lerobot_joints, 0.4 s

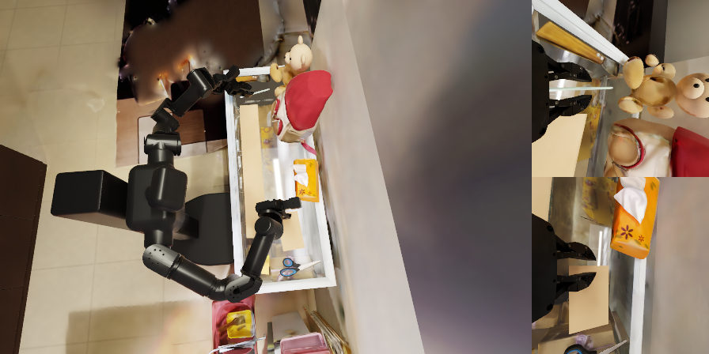R joints -78 -33 78 -98 -140 29 -80, 522 -54 45, 42 3 -91, 6 -100 0, 28. L joints 16 42 53 -109 30 68 -26, 387 663 39, 75 16 -64, 21 -98 0, 31. Camera 399 -257 1356, 2 29 -96, 100 -9 0
{"right_j1.pos": -78.2, "right_j2.pos": -33.2, "right_j3.pos": 78.2, "right_j4.pos": -98.3, "right_j5.pos": -139.5, "right_j6.pos": 28.9, "right_j7.pos": -79.7, "right_grip.pos": 27, "left_j1.pos": 15.8, "left_j2.pos": 42.1, "left_j3.pos": 52.9, "left_j4.pos": -109.0, "left_j5.pos": 30.0, "left_j6.pos": 67.7, "left_j7.pos": -26.4, "left_grip.pos": 30}

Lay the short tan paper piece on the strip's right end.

{"right_j1.pos": -81.0, "right_j2.pos": -33.7, "right_j3.pos": 83.4, "right_j4.pos": -98.6, "right_j5.pos": -139.8, "right_j6.pos": 26.5, "right_j7.pos": -76.6, "right_grip.pos": 25, "left_j1.pos": 15.7, "left_j2.pos": 41.3, "left_j3.pos": 52.3, "left_j4.pos": -108.7, "left_j5.pos": 29.8, "left_j6.pos": 67.1, "left_j7.pos": -25.9, "left_grip.pos": 29}
